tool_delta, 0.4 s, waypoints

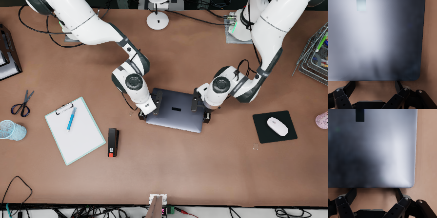R -96 1040 340, 7 100 -1, -19 0 -98, 88. L 235 1040 324, 2 100 -1, 19 1 98, 89. Camera 1039, 0 95 31, 100 0 0

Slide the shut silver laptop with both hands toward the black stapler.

R485505502501499494501 L549519498499505495499
